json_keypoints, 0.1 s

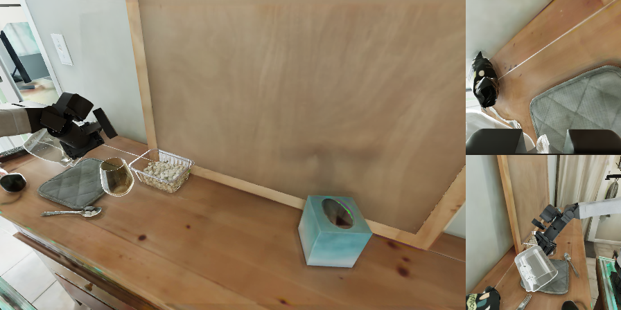R 394 128 97, 52 42 -75, -24 -77 -60, 9. Camera 71 -577 531, 75 35 -56, 45 -89 4
{"arm": {"points": [332.3, 77.7, 186.4, 397.8, 139.1, 105.6, 391.0, 117.2, 88.5]}}

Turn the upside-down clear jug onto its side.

{"arm": {"points": [308.5, 81.2, 213.5, 376.4, 135.8, 130.4, 368.1, 123.0, 117.5]}}
